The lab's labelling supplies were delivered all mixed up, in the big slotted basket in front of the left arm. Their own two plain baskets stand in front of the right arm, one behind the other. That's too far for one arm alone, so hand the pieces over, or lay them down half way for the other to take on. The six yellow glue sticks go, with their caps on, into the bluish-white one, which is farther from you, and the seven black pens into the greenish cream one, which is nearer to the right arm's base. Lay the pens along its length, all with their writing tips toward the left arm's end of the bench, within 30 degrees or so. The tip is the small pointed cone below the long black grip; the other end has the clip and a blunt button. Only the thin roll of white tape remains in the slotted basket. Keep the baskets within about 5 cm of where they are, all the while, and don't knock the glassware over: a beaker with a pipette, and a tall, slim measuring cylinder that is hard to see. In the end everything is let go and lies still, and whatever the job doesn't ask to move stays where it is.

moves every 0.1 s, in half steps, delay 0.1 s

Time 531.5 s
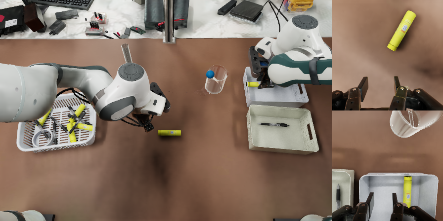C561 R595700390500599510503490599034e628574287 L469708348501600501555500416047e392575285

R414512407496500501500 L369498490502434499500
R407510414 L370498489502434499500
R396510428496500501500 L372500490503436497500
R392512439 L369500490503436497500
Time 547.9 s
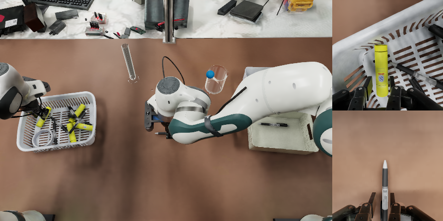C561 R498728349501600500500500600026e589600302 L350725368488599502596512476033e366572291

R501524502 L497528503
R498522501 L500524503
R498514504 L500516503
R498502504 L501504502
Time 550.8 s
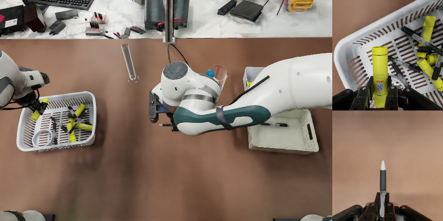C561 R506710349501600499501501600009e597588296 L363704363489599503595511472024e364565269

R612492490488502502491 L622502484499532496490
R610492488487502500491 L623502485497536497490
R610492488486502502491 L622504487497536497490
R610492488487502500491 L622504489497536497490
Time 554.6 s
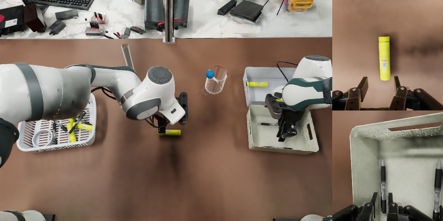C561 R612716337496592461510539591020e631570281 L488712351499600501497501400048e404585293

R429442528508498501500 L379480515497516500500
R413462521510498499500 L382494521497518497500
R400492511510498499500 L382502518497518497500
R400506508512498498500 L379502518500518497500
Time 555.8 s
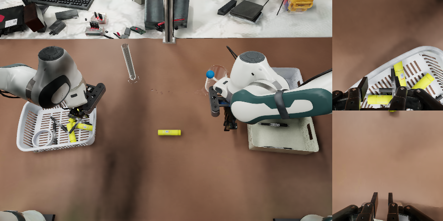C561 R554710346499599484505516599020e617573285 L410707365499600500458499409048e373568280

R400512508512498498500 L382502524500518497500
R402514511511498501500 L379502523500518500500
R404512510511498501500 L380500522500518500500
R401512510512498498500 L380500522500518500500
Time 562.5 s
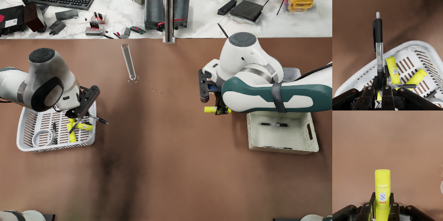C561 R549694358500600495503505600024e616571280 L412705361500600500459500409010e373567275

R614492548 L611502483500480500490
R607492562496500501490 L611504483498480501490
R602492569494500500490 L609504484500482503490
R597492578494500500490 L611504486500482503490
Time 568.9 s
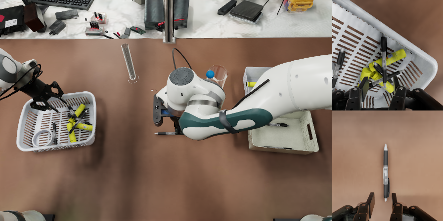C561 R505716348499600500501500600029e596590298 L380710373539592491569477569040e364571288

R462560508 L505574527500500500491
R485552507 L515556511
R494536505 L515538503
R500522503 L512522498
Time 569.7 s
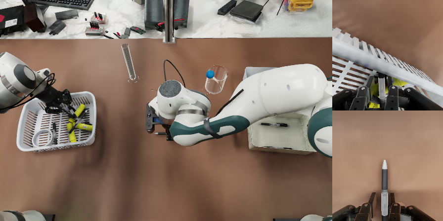C561 R498732348499600499501501600026e588602303 L383728377539591491569478569026e366580302

hold
hold
hold
hold
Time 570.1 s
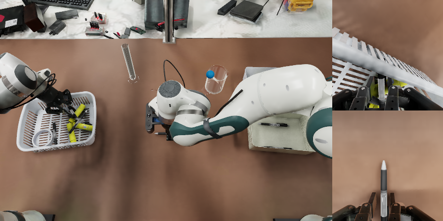C561 R498732349499600500501500600026e588602303 L383728377539592491569477569026e366580303

hold
hold
R501500502500500500474 L496486501500500500507
R500498500500500500474 L488474502500500500507
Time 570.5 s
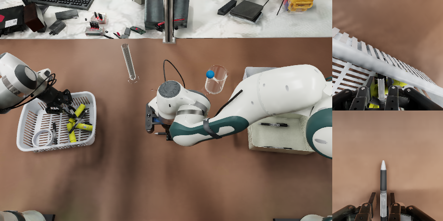C561 R498732349500600500501500600025e588602303 L383728377539592491569477569027e366580302

R500498500500500500477 L483460501499500498505
R500500500500500500487 L479458500
R502480499500500500491 L477446501
R500458500500500500491 L474434501
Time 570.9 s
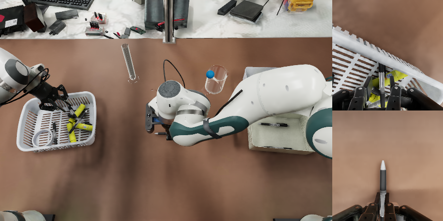C561 R498732349500600500501500600009e588601303 L379720378540591491569476569033e365577298

R502426499499500498491 L492438481
R505414496 L511452460
R503418495 L524478454
R503430495 L523488465
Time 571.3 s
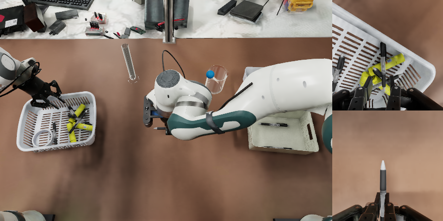C561 R498717349500600500501500600009e591595300 L379708373540591491569476569033e364572289

R502464496 L509500482
R503492497 L500502494
R502508499
hold
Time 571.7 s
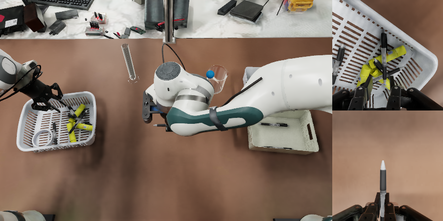C561 R498710349501600500501500600009e593591297 L381707370540591491569477569033e364570285

hold
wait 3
R534498500 L515516503484508518493
R571496501 L532534507468516537493
R612492503501502502491 L540550513476514531495
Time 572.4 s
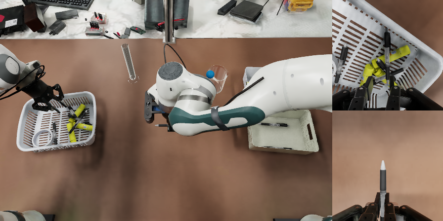C561 R502710349501600500501500600009e595589296 L383710369531593482573488567028e365571288

R625492502 L529558507491504511500
R628492500500504503491 L500544487
R625492500 L502526490
R626492501500502500491 L513520494
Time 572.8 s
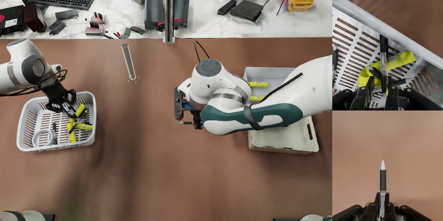C561 R529709351500600500504500600009e608578289 L387720370522594473576501565026e370577298

R625492500 L508524494
R623492501500502500491 L505520496
R626492501500504503491 L504512499
R626492501 L504510499
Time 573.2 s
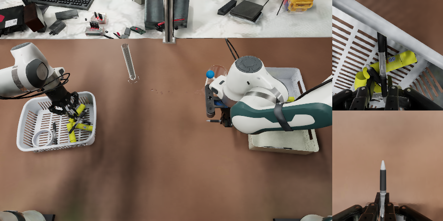C561 R556707351501600500506500600009e617570278 L389723369522594474576501565026e370578300

R625492502501502502491 L503508497
R623492504500504500491 L503508497
R623492504 L503508497
R626500504498502501491 L503508497
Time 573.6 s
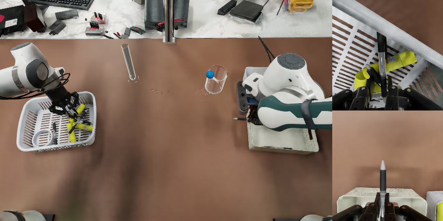C561 R584705352500600500508500600009e621566268 L389723369522594474576501565026e370578300

R625506502 L503508497
R608542504501502502491 L503508497
R593572505 L503508497
R554592505 L503508497
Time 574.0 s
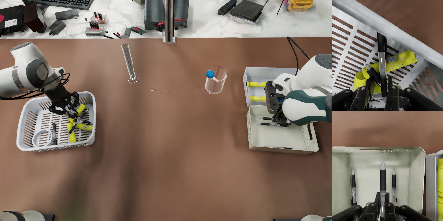C561 R609710352500600500510500599009e625566267 L389723369522594474576501565026e370578300

R528588508 L503508497
R502558506 L503508497
R501538504 L503508497
R501520504 L503508497
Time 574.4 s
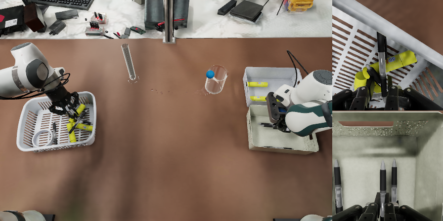C561 R615726353499600500510500599009e631571282 L389723369522594474576501565026e370578300

R498520504 L503508497
R498512504 L503508497
R500504503 L503508497
L503508497
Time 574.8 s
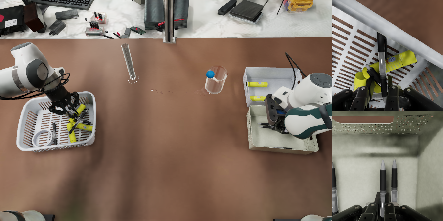C561 R615729353499600500510500599009e632572285 L389723369522594474576501565026e370578300

L503508497
L503508497
L503508497
L503508497
L503508497
L502508499
L502508499
L503508497
L503508497
L502508499
R500500500500500500514 L502508499503500500474
R500500500500500500511 L502508499503500500474
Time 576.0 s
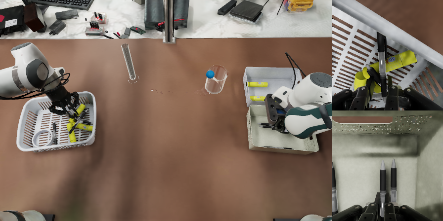C561 R615729353500600500510500599009e631572284 L389723369522594474576501565025e370578300

R498474501500500500511 L502508499502500499476
R498448501 L500512497500500500486
R483412496 L495494494500500500491
R470400489498496501500 L492476491500502500491
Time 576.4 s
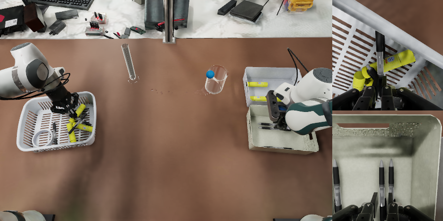C561 R615722354500600501510499599020e630569278 L389723369522594475576500565009e370577298

R431410483498492501500 L490450488500502500491
R405430480498492501500 L490434488
R384468480498492501500 L487420485
R385488481500492500500 L485412482
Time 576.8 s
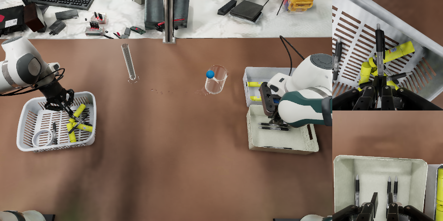C561 R599704351500600500505500600020e623564262 L388712367522594475577499564009e369573292

R405502486 L487418485
R424504491500498500500 L488436486
R467502499 L495476494
R493502501 L497498497
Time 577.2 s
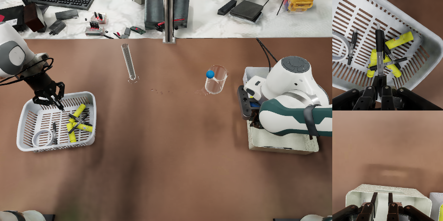C561 R580703348500600500501500600020e620565263 L385697365522594475577499564009e367568282

R504502502 L502504499
hold
hold
hold
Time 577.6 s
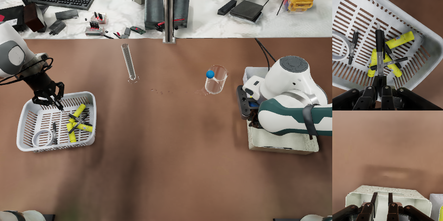C561 R580704348500600500501500600020e620565263 L385697365522594474577500564009e367568281

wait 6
L535504495501508502491
L571506488501516502491
L611512483507548505491
L619514483511574507491
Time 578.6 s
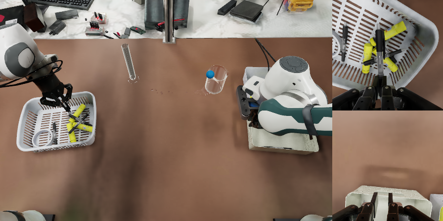C561 R580704348500600500501500600020e620565263 L396698363518595473584499554009e370568281

L623514485512582505491
L620514488511582504491
L615514487513582503491
L620514488513582500491
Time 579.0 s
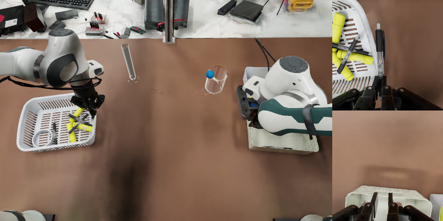C561 R580704348500600500501500600020e620565263 L423701359499597477600499494009e378570283

L623514485512582495491
L620514488512582495491
L622514489510582494491
L626514485509584492491
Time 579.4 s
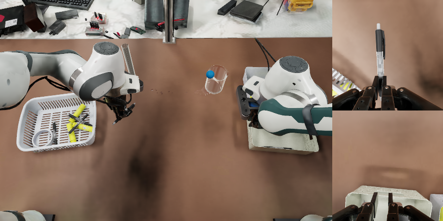C561 R580704348500600500501500600020e620565263 L450703355492599490576500435009e386573286

L625516487507582489491
L623518488505582488491
L616540489502574490491
L610560491501566492491
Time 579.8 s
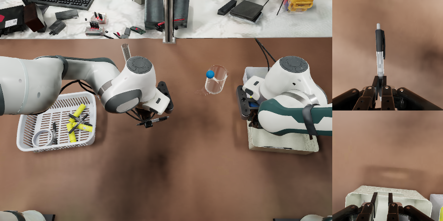C561 R580704348500600500501500600020e620565263 L477707350497600499522500402009e395580291

L580590496500536494491
L551600502500508497491
L519578505
L512552505
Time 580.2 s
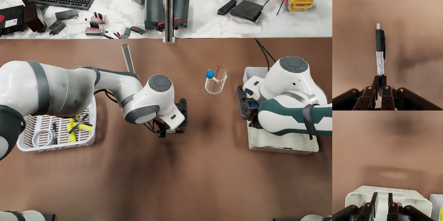C561 R580704348500600500501500600020e620565263 L491726348500600499499499400009e404592300

L502524506
L500518506
L501512504
L500508503
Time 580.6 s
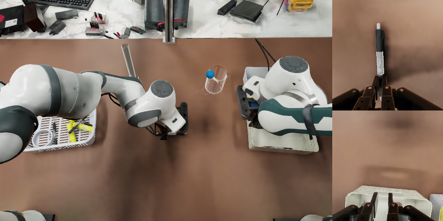C561 R580704348500600500501500600020e620565263 L492731348500600500499500400009e407596302

L500506503
L500506503
L500506503
L500506503
L500506503
L500506503
L500506503
L500506503
L500506503
L500506503
L500506503
R477504501 L500506503500500500539
R453508500 L500506503500500500539
R422512500 L500480503500500500538
